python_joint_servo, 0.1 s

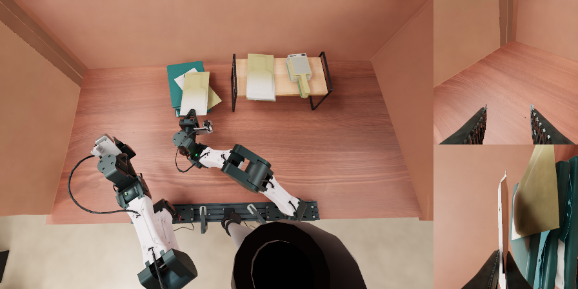R joints 59 137 84 47 64 90, 416 147 140, 99 -9 -6, -6 -9 -99, 6. L joints 34 44 23 4 -1 0, 256 429 223, 78 56 -28, 58 -81 0, 39. Camera 16 35 900, 31 1 -95, -2 -100 -2
right.servo_j([1.037, 2.398, 1.464, 0.813, 1.110, 1.577])
right.gripper.move(0.006)
left.servo_j([0.591, 0.760, 0.405, 0.073, -0.023, -0.006])
left.gripper.move(0.039)

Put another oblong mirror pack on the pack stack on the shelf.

right.servo_j([1.037, 2.217, 1.476, 0.716, 1.129, 1.571])
right.gripper.move(0.000)
